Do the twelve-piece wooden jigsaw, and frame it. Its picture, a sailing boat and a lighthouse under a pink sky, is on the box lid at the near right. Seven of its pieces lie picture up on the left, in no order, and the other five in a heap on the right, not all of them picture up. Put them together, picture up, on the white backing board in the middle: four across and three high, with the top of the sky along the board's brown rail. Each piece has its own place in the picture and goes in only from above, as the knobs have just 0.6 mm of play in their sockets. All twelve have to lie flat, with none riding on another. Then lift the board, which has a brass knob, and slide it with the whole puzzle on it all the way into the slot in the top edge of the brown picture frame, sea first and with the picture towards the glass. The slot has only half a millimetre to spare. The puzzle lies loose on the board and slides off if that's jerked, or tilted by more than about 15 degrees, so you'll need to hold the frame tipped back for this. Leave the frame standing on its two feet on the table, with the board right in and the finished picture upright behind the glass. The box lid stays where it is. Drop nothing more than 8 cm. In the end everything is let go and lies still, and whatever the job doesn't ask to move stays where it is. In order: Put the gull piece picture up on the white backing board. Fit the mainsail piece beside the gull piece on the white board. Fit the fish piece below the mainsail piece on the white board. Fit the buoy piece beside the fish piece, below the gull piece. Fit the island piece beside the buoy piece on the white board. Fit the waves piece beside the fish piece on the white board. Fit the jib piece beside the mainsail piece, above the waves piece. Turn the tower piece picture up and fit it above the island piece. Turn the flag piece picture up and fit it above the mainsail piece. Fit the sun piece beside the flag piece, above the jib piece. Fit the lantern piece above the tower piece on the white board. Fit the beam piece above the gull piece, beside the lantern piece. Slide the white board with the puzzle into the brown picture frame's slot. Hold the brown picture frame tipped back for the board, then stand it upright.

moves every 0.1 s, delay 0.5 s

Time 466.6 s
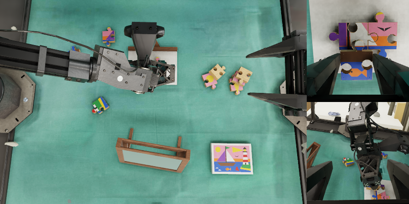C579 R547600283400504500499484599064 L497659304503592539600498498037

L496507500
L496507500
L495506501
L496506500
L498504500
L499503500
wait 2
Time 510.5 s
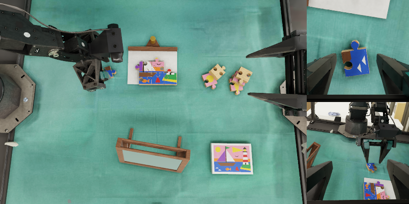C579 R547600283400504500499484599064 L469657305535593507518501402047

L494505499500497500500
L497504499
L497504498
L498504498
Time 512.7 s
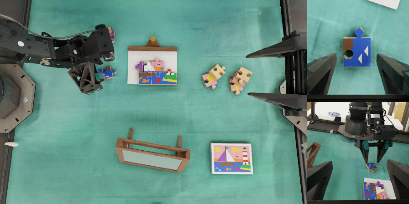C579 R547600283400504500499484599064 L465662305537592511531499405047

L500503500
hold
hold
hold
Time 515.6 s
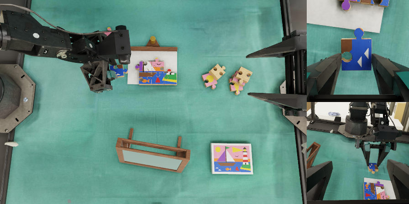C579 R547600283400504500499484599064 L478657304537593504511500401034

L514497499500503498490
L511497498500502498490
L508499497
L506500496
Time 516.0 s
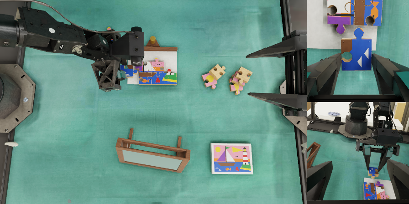C579 R547600283400504500499484599064 L483657304537593501503499400035

L506501496
L505500497
L503499498
L502498499
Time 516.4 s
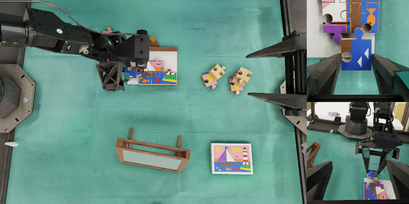C579 R547600283400504500499484599064 L485659303536593499500499400035

L502497500
L501498500
L502497500
L502497500
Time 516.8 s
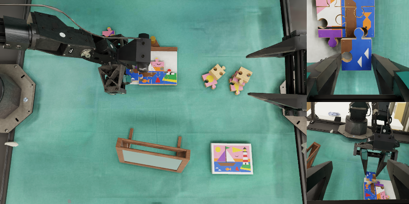C579 R547600283400504500499484599064 L486660302537593499499500400035

L501497500
L501498500
L501498500
L501498501
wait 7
L501499500
L501500499
L500500499
L500501498
L500502498
L499503497
L498504497
L497504497
L498505497
L498505498
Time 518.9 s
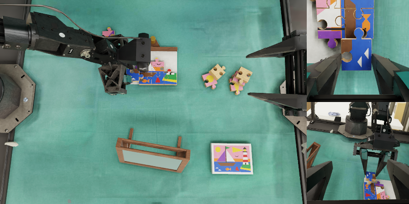C579 R547600283400504500499484599064 L487659301539592499500499400035

L498504498
L497505498
L497505498
L498504498
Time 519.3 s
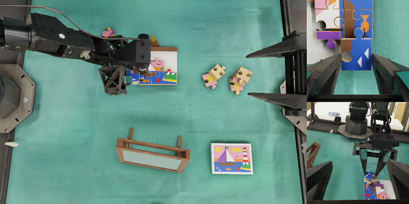C579 R547600283400504500499484599064 L487659301539592500500500400035

L498504499
L498504499
L498503500
L499502500
hold
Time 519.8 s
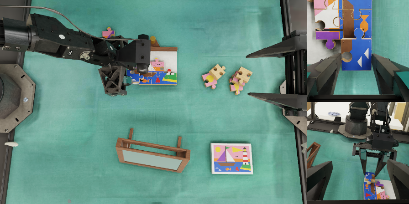C579 R547600283400504500499484599064 L487660301539592500500500400035

hold
hold
hold
L500501500
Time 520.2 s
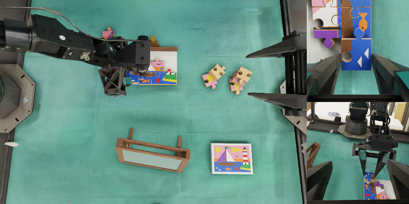C579 R547600283400504500499484599064 L486660301538592499500499400035

L499504500
L498505500
L499504500
L499502500
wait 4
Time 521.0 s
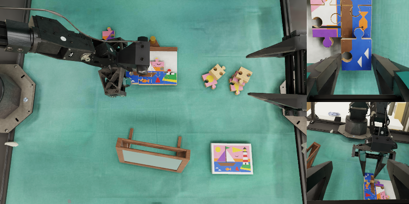C579 R547600283400504500499484599064 L486662301538592499500499400035

hold
L500502500
L501504500
L501505500
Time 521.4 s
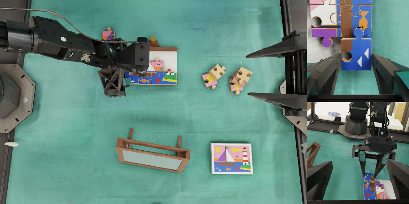C579 R547600283400504500499484599064 L486662301538592499500499400035

L501504500
L500502500
hold
L500500500500500499514
L500500500500500499507
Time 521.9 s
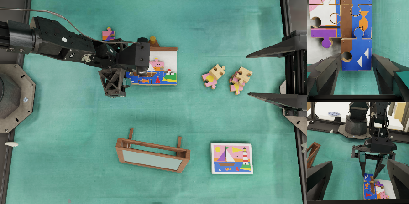C579 R547600283400504500499484599064 L486663301538592499500499400035

hold
hold
hold
hold
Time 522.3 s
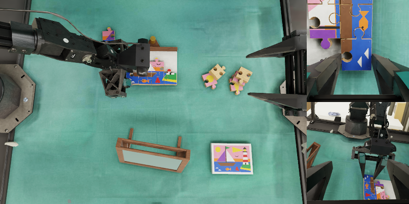C579 R547600283400504500499484599064 L486664300538592499500499400037

hold
L502495501501500499500
L503490500501500497500
L503484502
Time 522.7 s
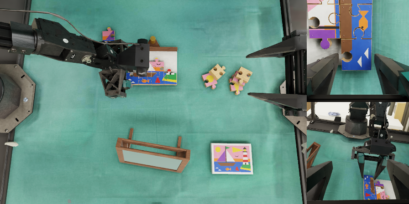C579 R547600283400504500499484599064 L486664300539592499500499400041

L501481503500501498500
L498484507501507501500
L496488512502513502500
L497490518502517502500
L495492521502518502500
L494494520501519503505
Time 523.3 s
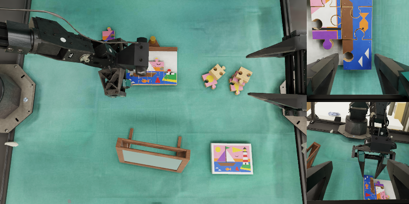C579 R547600283400504500499484599064 L486661300540592499499500400041

L494495520501519503505
L494497520500519503506
L494498520500519502500
L493498521500519502500
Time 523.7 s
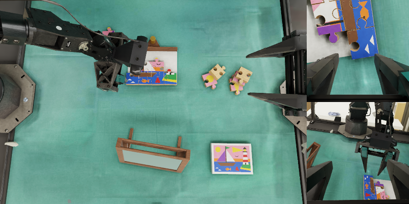C579 R547600283400504500499484599064 L483659305535594494477502403041

L493498520500520502500
L493497520499520502500
L493497520499520501500
L492498520498519501500
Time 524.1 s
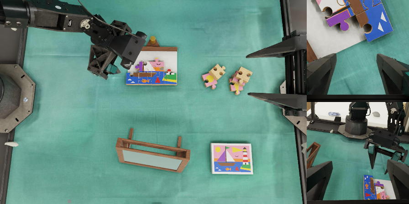C579 R547600283400504500499484599064 L480659311529595487452502413048

L492498520498520501500
L492498520498520501500
L492497521498520500500
L491498521497520500500
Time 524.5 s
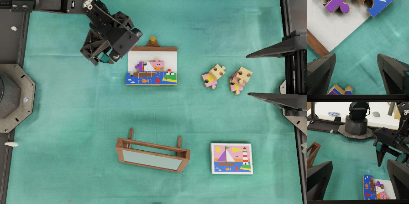C579 R547600283400504500499484599064 L476659317522595479429501429048

L491497521497520499500
L494497514498513500500
L495498513498511500500
L496498512497512499500
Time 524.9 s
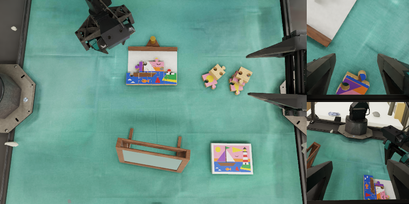C579 R547600283400504500499484599064 L473659324515595473413499451048

L495497513497512499500
L496497510498507499500
L497497509499506499500
L498497508499507499500
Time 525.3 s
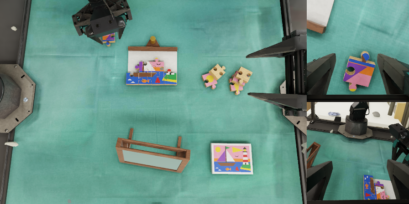C579 R547600283400504500499484599064 L470659329509594468405498469048

L497498509498508500500
L496497510498508499500
L496497510498507499500
L498497508499504500500
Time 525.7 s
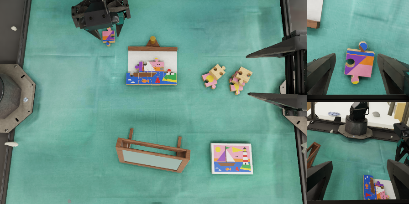C579 R547600283400504500499484599064 L469659332506593464402499481048

L500497504
L500497503
L500496503
L501496502
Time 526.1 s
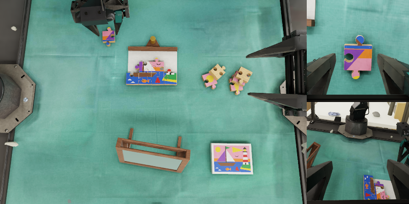C579 R547600283400504500499484599064 L467659334503592462400500492048

L501497502
L500498502
L500498502
hold
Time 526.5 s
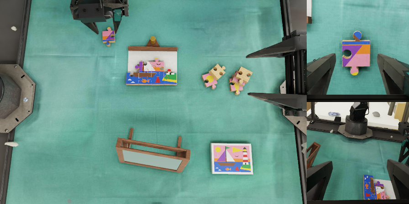C579 R547600283400504500499484599064 L467659335502592462400499493048

hold
hold
hold
L500506500
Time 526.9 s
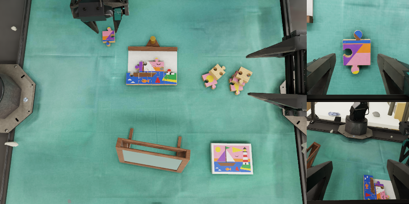C579 R547600283400504500499484599064 L467658335502592461400499493048

L501510500
L500513499
L499512498
L499509498
L498509497
L498510496
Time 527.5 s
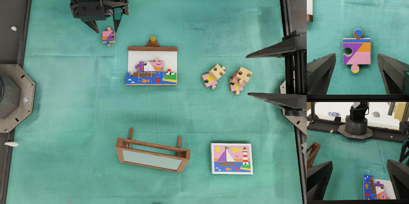C579 R547600283400504500499484599064 L467659336502592462400499493048

L498511496
L498510497
L498507496
L497505496
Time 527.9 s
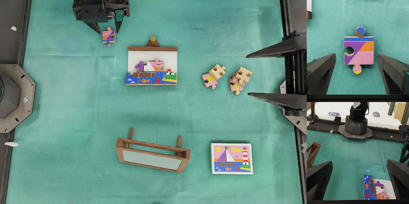C579 R547600283400504500499484599064 L468662336503593462400500493048

L497504496
L497504496
L497503496
L497503496
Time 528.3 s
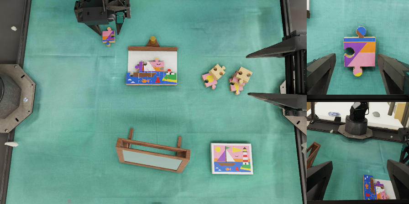C579 R547600283400504500499484599064 L468664336503593462400500493048

L498502497
hold
hold
hold
hold
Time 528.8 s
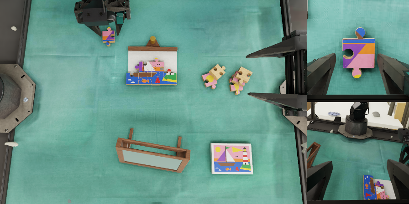C579 R547600283400504500499484599064 L467665336502592462400500493048

R500504502502501498500 L500500500500500499479
R500508504505502495500 L501500500500499499479
R500514507508502491500 L501498501500499499488
R500518509509503488500 L501495502501499499491
R500521511511503485500 L501490501501500499491
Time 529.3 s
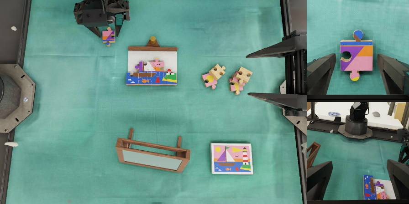C579 R547600283400504500499484599064 L467665335502592461400499493048

R500521513511503484500 L501484501501500499491
R500521513511503483500 L507477495
R499520513511502482500 L513472490501501499490
R499518512510501484500 L523476482501502499490
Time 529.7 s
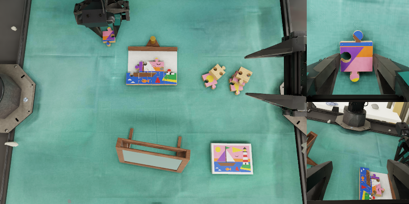C579 R547605284401513501498475597064 L467666335503592461400500493037

R500516510508500485500 L530482475502504499490
R500512509506500488500 L530487474501504498490
R499512510505500488500 L531489472501504498490
R499513510504499487500 L531490473501503498490
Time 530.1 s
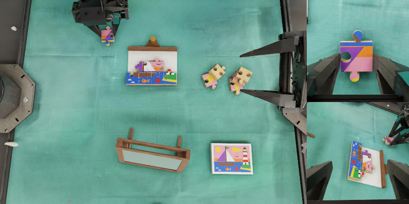C579 R547614288406533506493463592064 L468661333502592460400499492037

R499512509503499488500 L530491474
R500514510502499486500 L526497473500503499490
R500516511502497483500 L524501473
R500519512501496481500 L517507478
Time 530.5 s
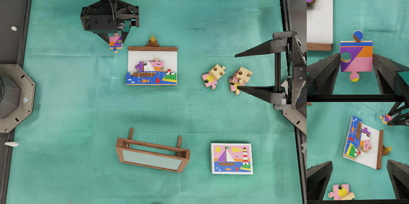C579 R548620291413549509484455588064 L476657324500592461400499497037

R500520512499496481500 L510510483
R500520511497495481500 L505507492
R500519511496494482500 L502504496
R501520511494493483500 L501501498
